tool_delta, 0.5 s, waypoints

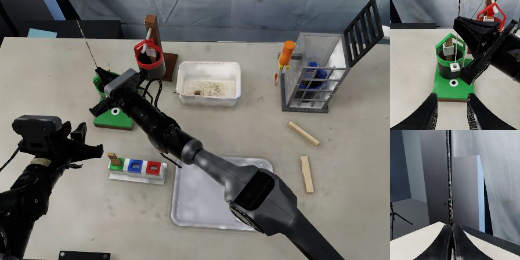R -245 642 471, -71 -11 70, 70 3 71, 1. L -274 621 314, 8 50 87, 100 0 -9, 27. Camera 850, -2 90 44, 100 3 0

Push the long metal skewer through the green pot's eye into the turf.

R468499497500499500499 L498500499500500500501
